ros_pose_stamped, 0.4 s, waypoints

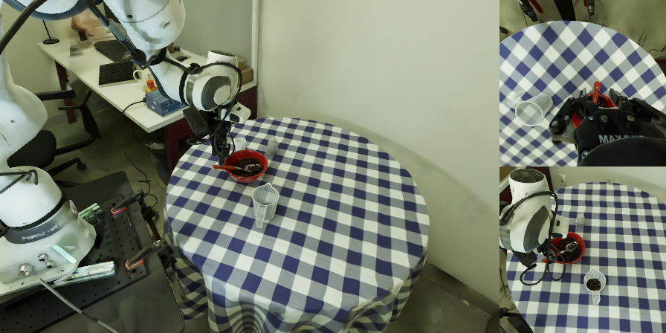R 474 74 114, -14 1 -99, 12 99 -1, 59. Camera 194 -562 672, 41 64 -65, 84 -54 0
pose: {position: {x: 0.4741, y: 0.0743, z: 0.1140}, orientation: {x: -0.062, y: -0.996, z: -0.001, w: 0.071}}
gripper: {position: 0.0587}

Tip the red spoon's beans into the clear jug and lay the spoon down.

pose: {position: {x: 0.4700, y: 0.0797, z: 0.0729}, orientation: {x: -0.071, y: -0.995, z: -0.004, w: 0.075}}
gripper: {position: 0.0464}
